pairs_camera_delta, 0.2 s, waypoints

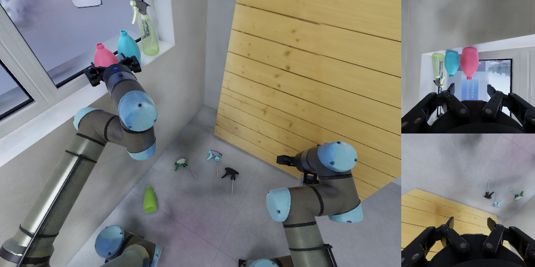R 366 122 784, 7 21 97, -98 -16 11, 88. L -286 -225 606, -52 -60 61, -85 41 -32, 86. Camera 1099, 1 -63 -77

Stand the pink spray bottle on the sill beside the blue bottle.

L: position x=+1 y=+3 z=-2 rotation rx=+0.0 ry=+0.2 rz=+0.2 grip=+1
